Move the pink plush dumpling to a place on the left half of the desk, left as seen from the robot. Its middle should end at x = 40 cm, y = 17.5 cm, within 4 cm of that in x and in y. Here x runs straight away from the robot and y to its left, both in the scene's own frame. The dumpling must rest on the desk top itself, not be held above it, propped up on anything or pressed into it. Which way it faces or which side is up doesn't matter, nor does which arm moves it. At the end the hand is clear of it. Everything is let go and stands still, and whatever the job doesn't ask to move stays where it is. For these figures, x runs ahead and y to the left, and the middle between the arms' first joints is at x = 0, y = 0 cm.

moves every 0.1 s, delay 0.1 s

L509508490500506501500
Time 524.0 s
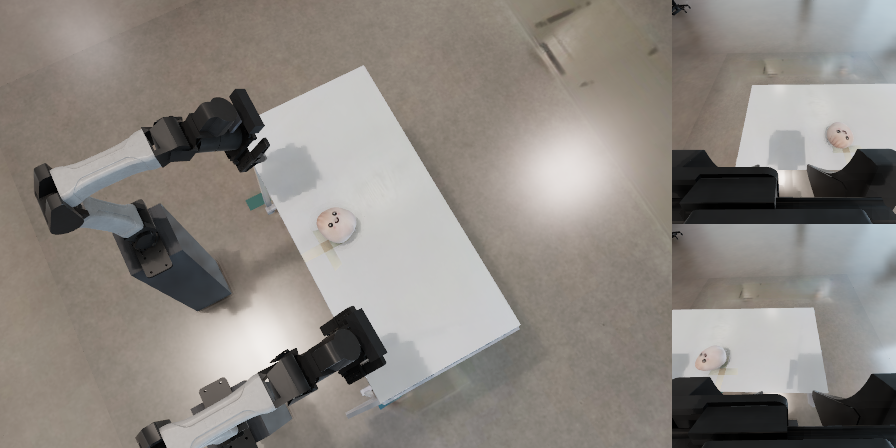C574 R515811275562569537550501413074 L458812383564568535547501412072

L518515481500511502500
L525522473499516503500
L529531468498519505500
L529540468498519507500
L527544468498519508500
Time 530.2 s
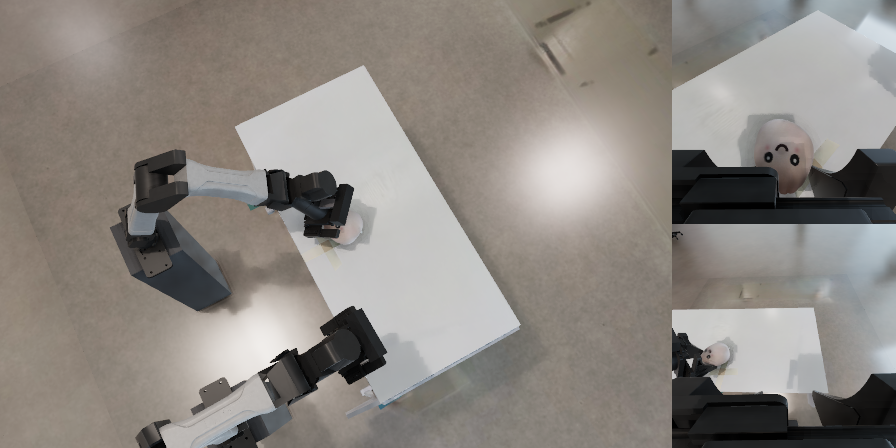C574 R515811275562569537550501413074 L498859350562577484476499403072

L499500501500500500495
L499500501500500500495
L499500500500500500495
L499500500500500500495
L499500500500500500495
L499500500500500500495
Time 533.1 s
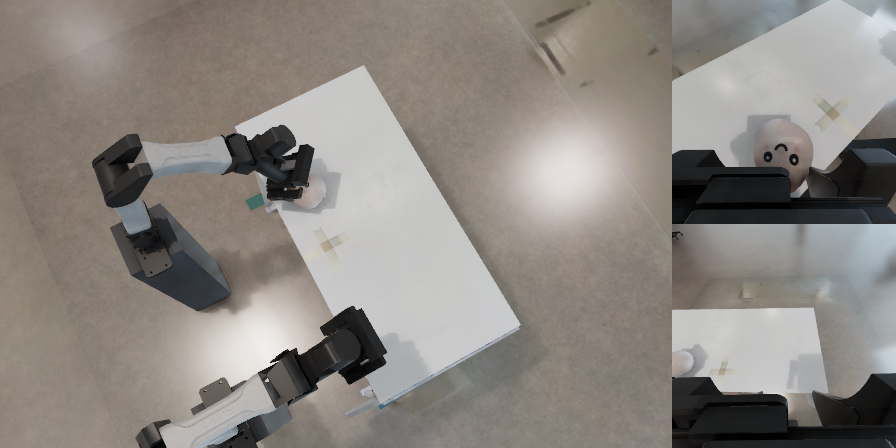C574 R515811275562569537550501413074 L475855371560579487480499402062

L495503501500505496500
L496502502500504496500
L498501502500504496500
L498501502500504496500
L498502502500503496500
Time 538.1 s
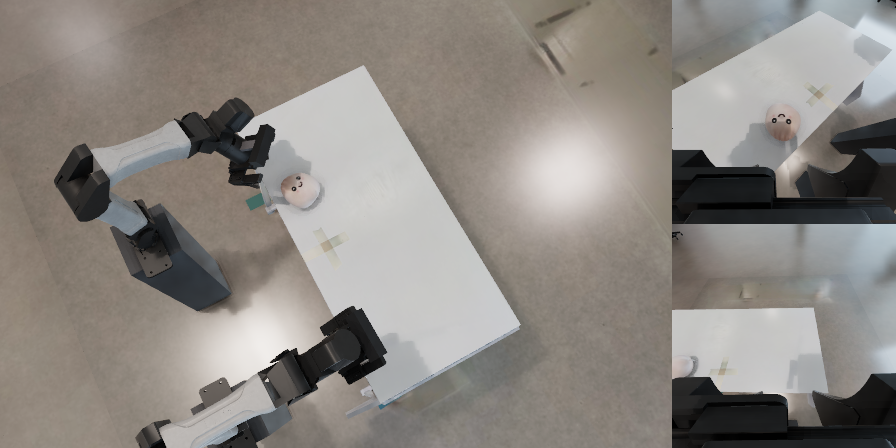C574 R515811275562569537550501413074 L456842377563576483476499403075

hold
hold
hold
hold
hold
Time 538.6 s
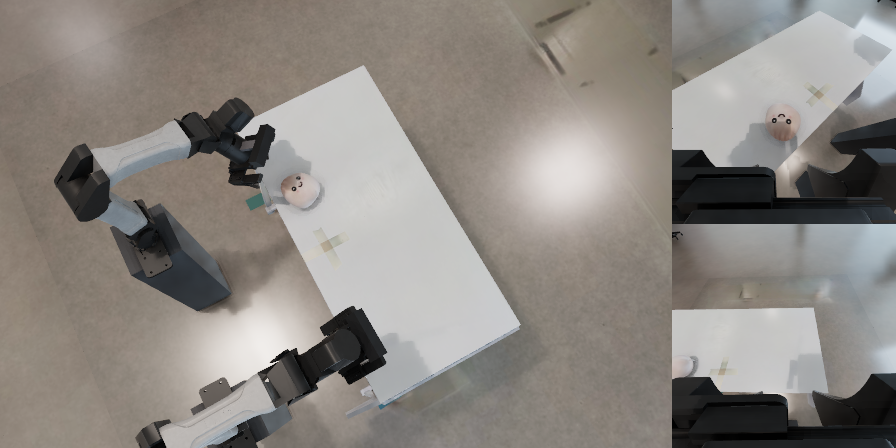C574 R515811275562569537550501413074 L456842377563576483476499403075

hold
hold
hold
hold
hold
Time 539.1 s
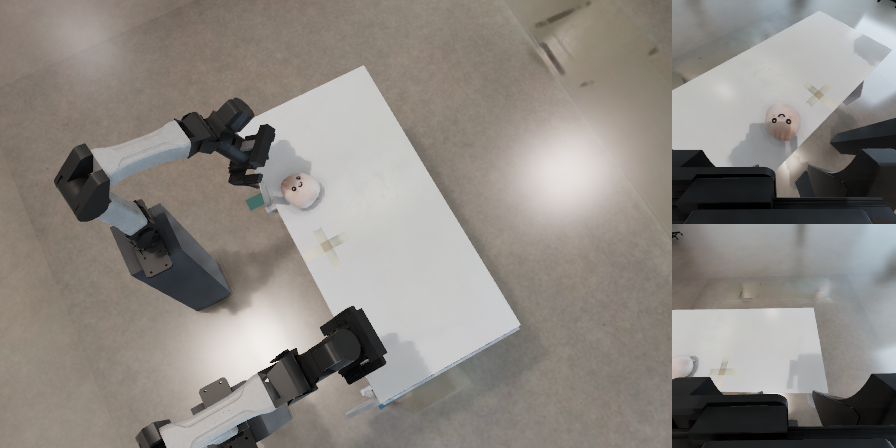C574 R515811275562569537550501413074 L456842377563576483476499403075

done
